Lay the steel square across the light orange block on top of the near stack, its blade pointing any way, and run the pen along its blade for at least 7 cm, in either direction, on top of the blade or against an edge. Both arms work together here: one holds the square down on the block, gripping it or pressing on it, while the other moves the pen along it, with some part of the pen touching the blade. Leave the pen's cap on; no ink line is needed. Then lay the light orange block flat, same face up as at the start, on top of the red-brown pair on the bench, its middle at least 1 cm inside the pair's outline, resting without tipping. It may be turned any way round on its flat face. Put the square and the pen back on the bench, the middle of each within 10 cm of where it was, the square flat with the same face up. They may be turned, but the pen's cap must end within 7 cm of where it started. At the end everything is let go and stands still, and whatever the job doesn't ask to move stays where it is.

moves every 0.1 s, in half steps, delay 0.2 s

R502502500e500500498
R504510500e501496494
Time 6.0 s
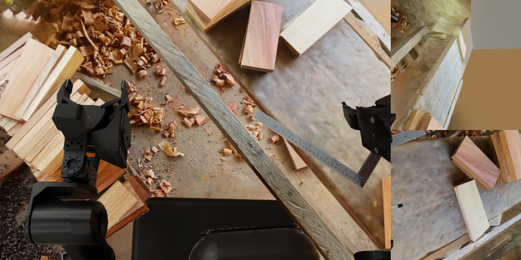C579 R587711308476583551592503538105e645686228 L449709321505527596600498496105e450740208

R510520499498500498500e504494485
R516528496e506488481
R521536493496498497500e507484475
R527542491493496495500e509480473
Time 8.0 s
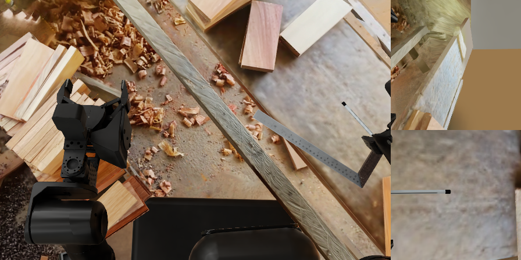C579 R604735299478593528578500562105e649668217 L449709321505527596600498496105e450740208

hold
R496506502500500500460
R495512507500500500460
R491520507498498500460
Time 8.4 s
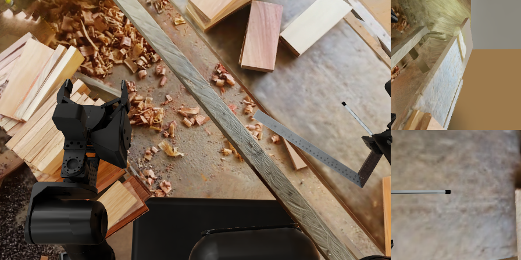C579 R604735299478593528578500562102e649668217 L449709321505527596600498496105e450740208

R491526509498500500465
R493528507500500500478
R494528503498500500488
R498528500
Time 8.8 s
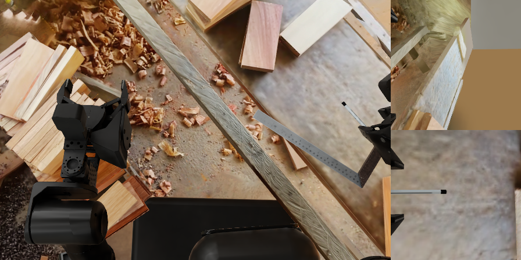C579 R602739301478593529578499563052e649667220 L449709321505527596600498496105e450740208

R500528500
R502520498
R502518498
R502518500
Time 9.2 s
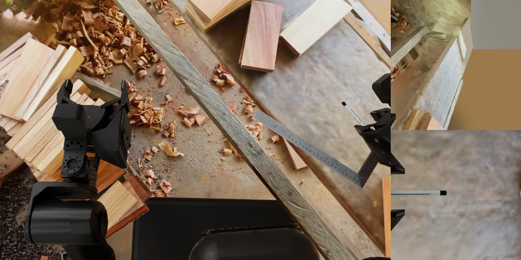C579 R602744301478593528578500563044e649667221 L449709321505527596600498496105e450740208

R502518500
R502516500
R502508500500500500460
R502504500500500500460
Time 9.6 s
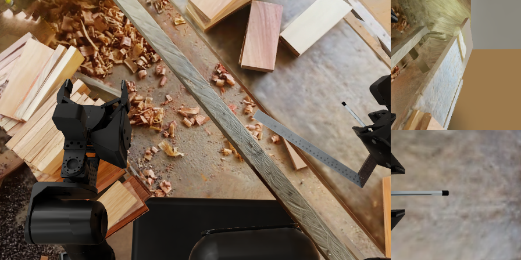C579 R602747301477593528578500563044e649668221 L449709321505527596600498496105e450740208

R502502500500500500468
R502502498500500500487
R502502498500500500494
R502502498500500500494
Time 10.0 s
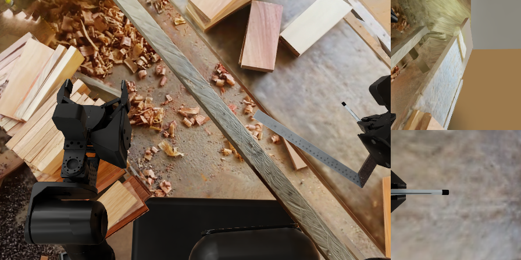C579 R602747301477593528578500563006e649668221 L449709321505527596600498496105e450740208

R502502498498500500495
R502494498
R502484498
R498474502
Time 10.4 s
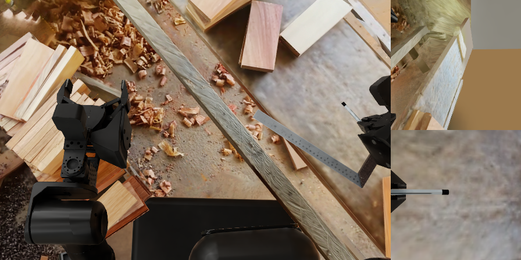C579 R602747301477593528578500563006e649668221 L449709321505527596600498496105e450740208

R497468506
R499470506
R498472504
R498482504
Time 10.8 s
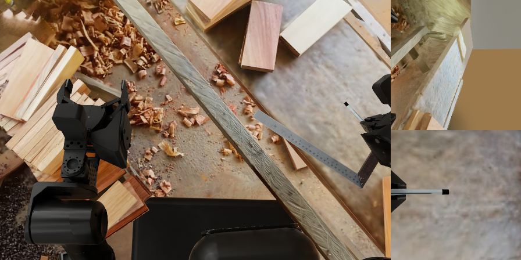C579 R602743300478594527578501563006e649667221 L449709321505527596600498496105e450740208

R497490504
R498496502
R498496502
R498496502
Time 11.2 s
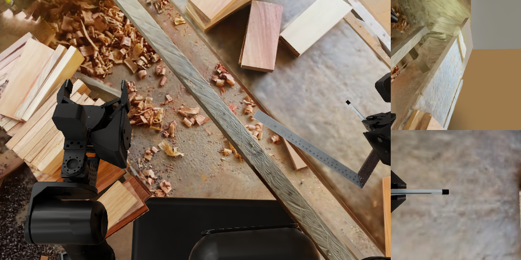C579 R602741301477594527578500563006e649667221 L449709321505527596600498496105e450740208

R498496502
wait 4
R475492507506492499494e499494510
R404476522516470500494e495482545
R307462517527442505494e488472588
R229454478530422515494e476478616
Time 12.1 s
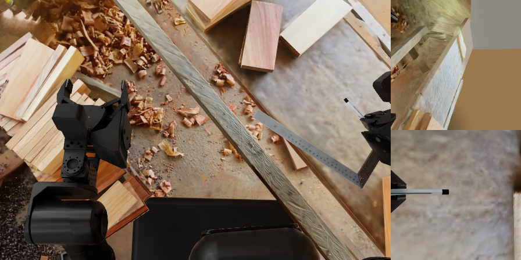C579 R598739303476592530575498566006e649666223 L449709321505527596600498496105e450740208

R206452420525418525494e466494621
R245454388518428530494e462508603
R335468403507452525494e472514566
R434488452501480512494e487508528
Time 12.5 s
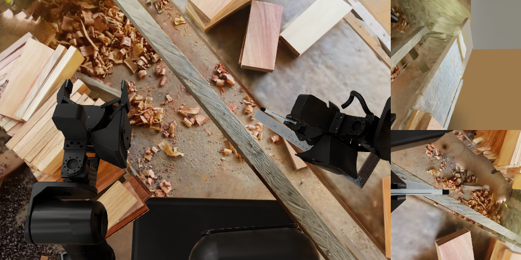C579 R547728297450581530535487593006e645663242 L449709321505527596600498496105e450740208

R486498488
hold
hold
hold
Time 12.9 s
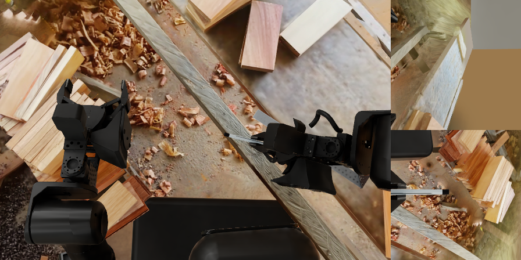C579 R533725287439576524522488597006e642664249 L449709321505527596600498496105e450740208

hold
L511492505502504502500e497500504
L538468516511516505500e486496514
L576436529521532510500e469492526
L614416531528546517500e454486540
L647410519531560524500e443478549
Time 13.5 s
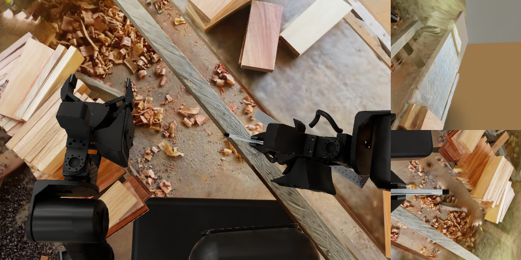C579 R532725287439576524522488597006e642664249 L455704323512522597599501488105e447739210

L673420495532570530500e436470554
L682442470533576538500e430462555
L680478442528580547500e428454553
L661522418523580554500e428448551
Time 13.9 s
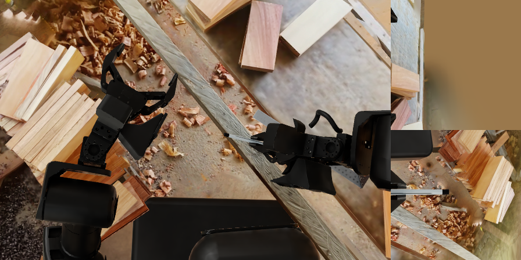C579 R532725287439576524522488597006e642664249 L486687325552506585582526448105e435734220

L629560404517578558500e429444543
L589594401511570561500e434442534
L547610408507562562500e441442527
L514614416503554556500e450448518
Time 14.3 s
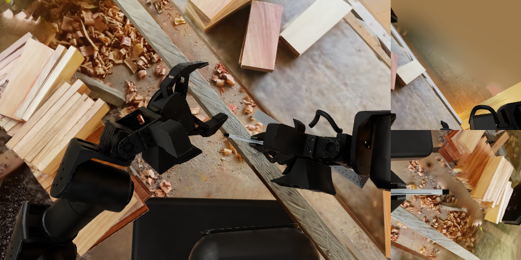C579 R532725287439576524522488597006e642664249 L516693307585524546525558423105e421724229

L488600433502542548500e459456511
L478578452500530536500e468466506
L483546474499516522500e483478506
L493520491499506510500e495490505
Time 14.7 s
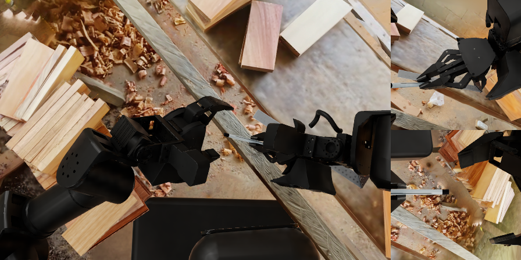C579 R532725287439576524522488597006e642664249 L519714291582556516474560424105e411714232

L500504498
hold
hold
hold
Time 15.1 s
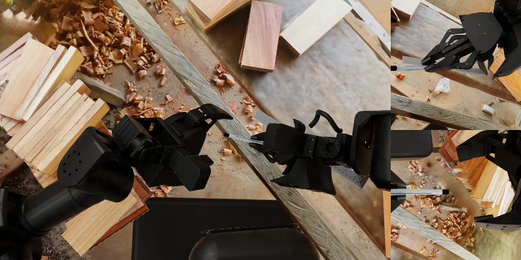C579 R532725287439576524522488597006e642664249 L517718288578561512466557426105e409712233

L506506501500500500460
L512512503500500500460
L518514502500500500460
L518514502498500500460
L512510501498500500460
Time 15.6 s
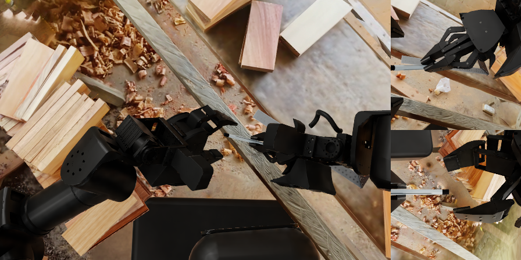C579 R532725287439576524522488597006e642664249 L519719289578562512466557426070e410712233

L510508501500500500470
L510508503500500500486
L508506501
L508506503
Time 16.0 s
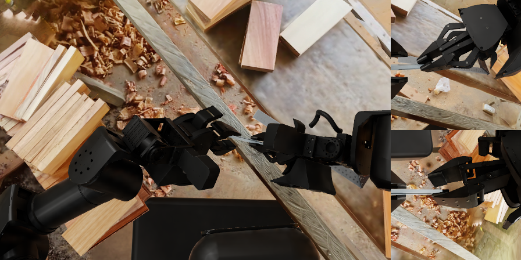C579 R532725287439576524522488597006e642664249 L521721289578562511465557426025e412714234

L510506503
L508506503
L508506503
L508506503
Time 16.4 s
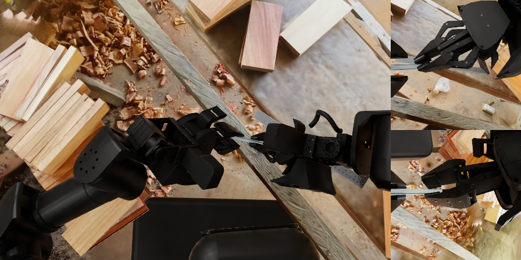C579 R532725287439576524522488597006e642664249 L523723289578562511465557425023e413714235

L506504501500500498478
L502502502500498498478
L502500500500500500488
L502498500500500500494
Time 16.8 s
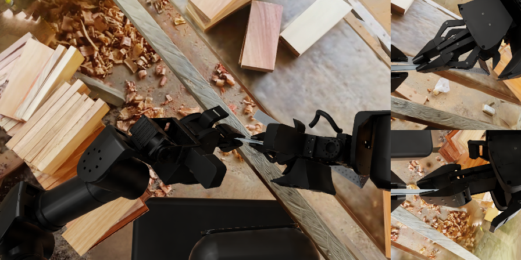C579 R532725287439576524522488597006e642664249 L524724289578562511465557425010e414715235

L502498500500500500494
L502498500500500500494
hold
hold
hold
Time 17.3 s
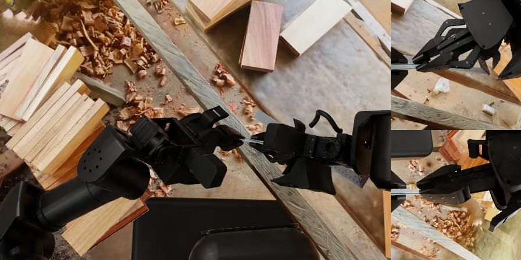C579 R532725288439576524522488597006e642664249 L524724289578562511465557425008e414715236

hold
R500500500500500500540
R500500500500500500540
R500500502500500498540
R500500502500500498531
R503500506502502500519
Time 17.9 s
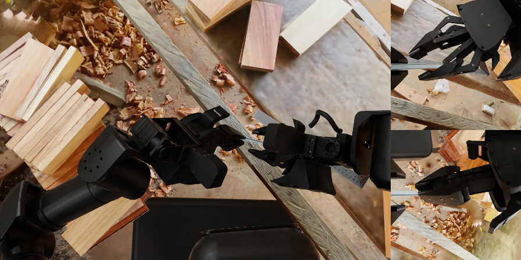C579 R532725287439576523522488597038e642664249 L525723289578562511465557425008e415715236

R503500506502502500510
hold
hold
hold
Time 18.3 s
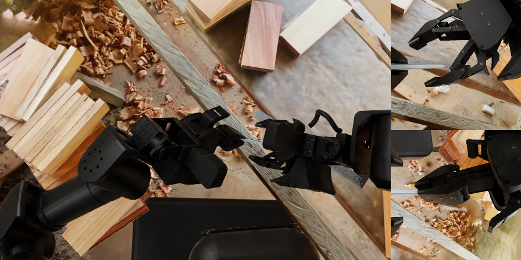C579 R532725288439576524522487597063e642664249 L525723289578562511465557425008e414715236

hold
L494504499e494498497
L483514494498500504494e483488494
L468526488497500510494e471476489
L453536479496500515494e458464485
L437544475494500519494e447450478
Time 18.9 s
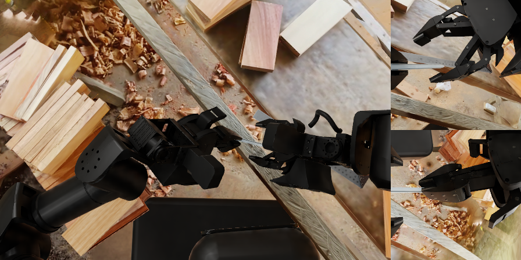C579 R532725288439576524522487597063e642664250 L522726288576564511464555425008e412713234

L420550469493500523494e440438471
L405552463489498525494e437426461
L392550457487494526494e438416451
L383546452485490526494e440408441
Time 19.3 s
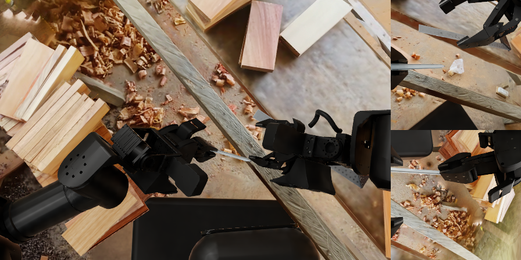C579 R532725288439576524522487597063e642664250 L507735283566575508457545422008e401702229

L376538444483488524494e449402432
L376530440483484522494e458400422
L378520436481480522494e470400415
L385512431480476519494e483404409
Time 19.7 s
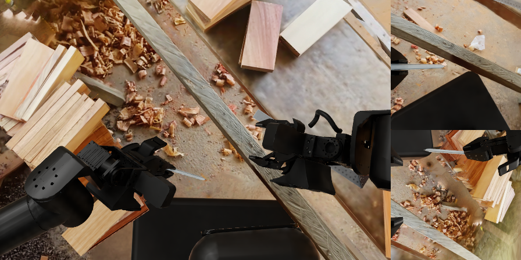C579 R532725288439576524522487597063e642664250 L482744273551586503457528414008e389683216

L393502432484472516494e496408404
L405496431485470512494e507414405
L421492431485470510494e517422409
L436488437487470506494e524436417
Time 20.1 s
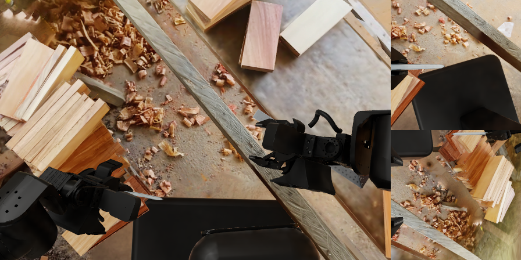C579 R532725288439576524522487597063e642664250 L458746259538592500472511405008e386663197

L449486446490472503494e529446424
L463488456494476503494e530458434
L476490465496480500494e528470446
L485492474496484500494e522478461
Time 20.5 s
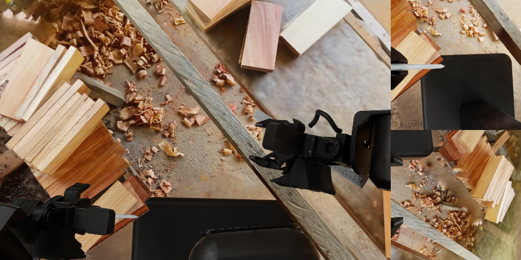C579 R532725288439576524522487597063e642664250 L444744247534594499492502400008e391650180

L492494485498490500494e513488478
L497498494e505496491
hold
hold
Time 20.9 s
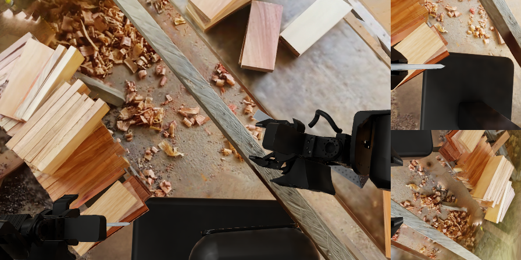C579 R532725288439576524522487597063e642664249 L441742242534594500502500400008e395646173

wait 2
R514504500498502498500e505500489
R551514502493510493500e518500462
R597526504490522487500e529498426
R634534496486530484500e536494395
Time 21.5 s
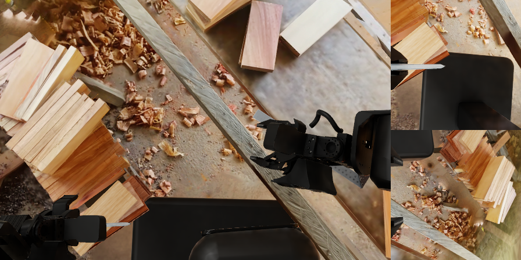C579 R535726287441577523523489597063e643664247 L441742242534594501502500400008e395646173

R657536481481534480500e532488377
R661532467479536478500e521482375
R646524454480534480500e510478384
R617518454482530484500e503480405
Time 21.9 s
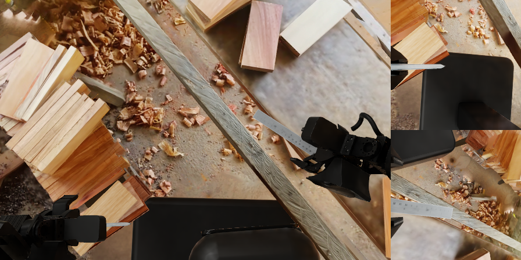C579 R562733285456587524542496591063e648663228 L441742242534594501502500400008e395646173

R573510467489520489500e499486440
R528502485496508497500e499492474
R505500495
hold
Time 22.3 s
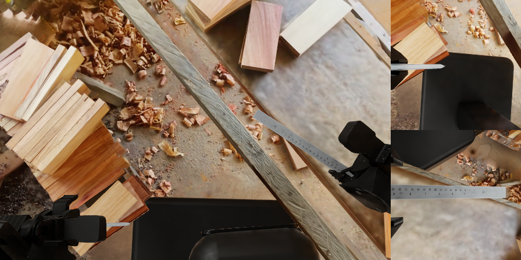C579 R582736278469593521557500582063e649659211 L441742242534594501502500400008e395646173

hold
hold
R494502503500498500482
R489504507500500500482
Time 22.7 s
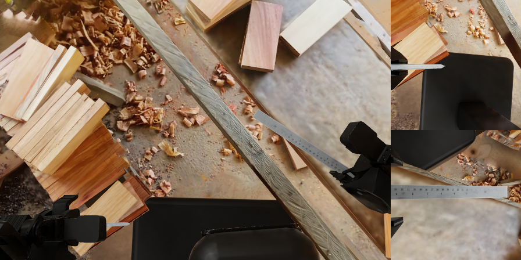C579 R583736277469593521557500582063e649659211 L441742242534594501502500400008e395646173

R483508510500500500487
R483510512
R481510512
R481510512
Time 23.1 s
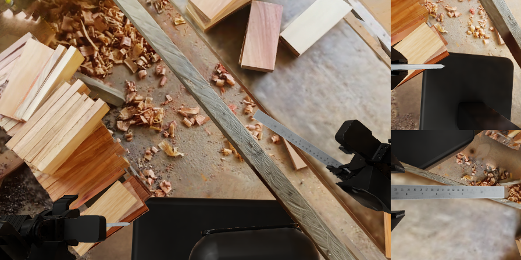C579 R580737279469593522557500582047e649660215 L441742242534594501502500400008e395646173

R485514510
R487518508
R492522503
R496526500
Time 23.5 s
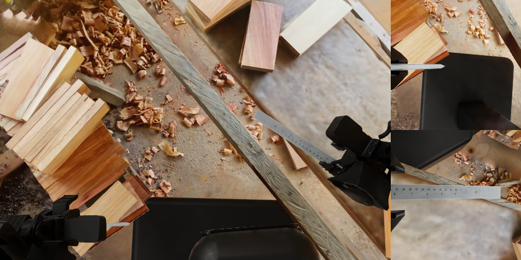C579 R577739281469593522557500582046e649661221 L441742242534594501502500400008e395646173

R502526500
R500526498
R500516498
R500514498
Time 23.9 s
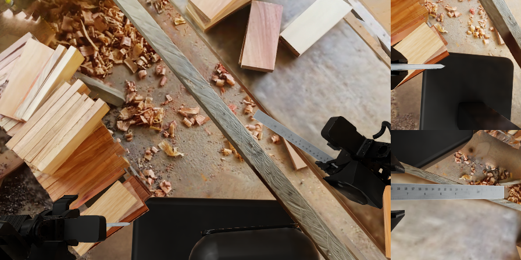C579 R576744282469593521557500582046e649662223 L441742242534594501502500400008e395646173

R500514500
R500514500
R502512500
R502508502500502500460
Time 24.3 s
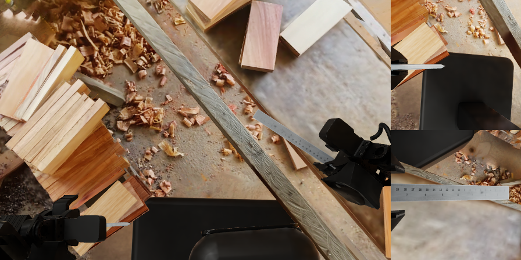C579 R576747281469593521557500582046e649662223 L441742242534594501502500400008e395646173

R500504500500502500460
R500502500500500500465
R502502498498500500476
R502502498498500500476
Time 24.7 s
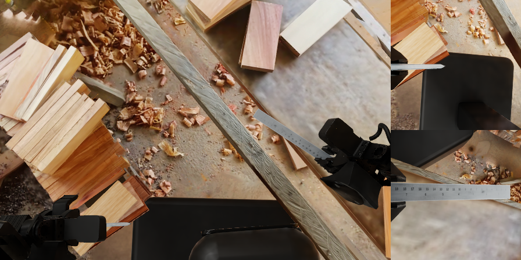C579 R576748282469592522557500582024e649663224 L441742242534594501502500400008e395646173

R502502498500500498476
R502496498500500502490
R500490498502500504490
R500484500505500505490
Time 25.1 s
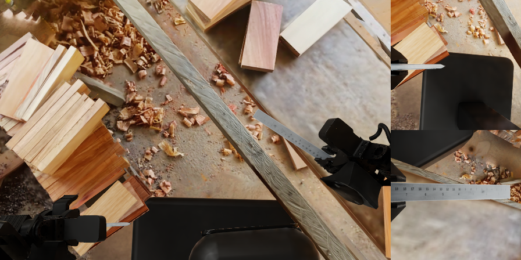C579 R576747282469592522557500582025e649662223 L441742242534594501502500400008e395646173

R498478502507500507490
R498474504509500509490
R498474504509500509490
R500478504507502507490
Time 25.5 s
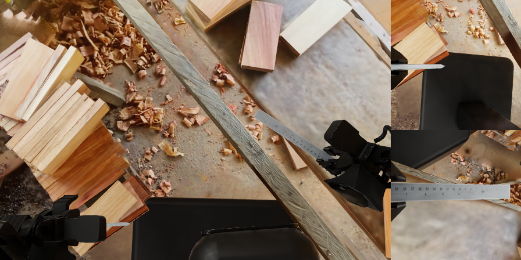C579 R576745281465591524557501582025e649661218 L441742242534594501502500400008e395646173

R498480504505500505490
R498486504
R498492504
R498496504
